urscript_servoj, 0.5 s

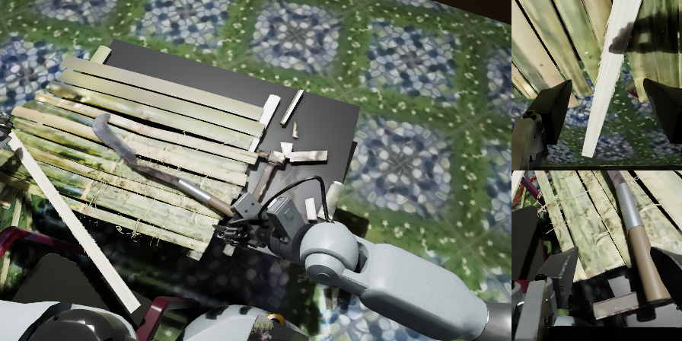R joints -6 61 -55 120 81 -41 20, 288 198 118, 10 75 -66, 94 -30 -19, 63. L joints 153 -13 -109 -71 27 -41 52, 266 815 93, 18 24 -95, -96 26 -12, 63. Camera 109 46 914, 36 15 -92, 39 -92 0
servoj([-0.1085, 1.0630, -0.9560, 2.0979, 1.4054, -0.7226, 0.3576]) # right
rq_move(92) # right
servoj([2.6709, -0.2278, -1.9073, -1.2413, 0.4732, -0.7073, 0.9097]) # left
rq_move(92) # left

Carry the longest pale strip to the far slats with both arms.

servoj([0.0941, 1.3946, -1.2538, 1.9194, 1.4040, -0.6910, 0.4042]) # right
rq_move(99) # right
servoj([2.6750, -0.2351, -1.7821, -1.3445, 0.7508, -0.6096, 0.7299]) # left
rq_move(106) # left
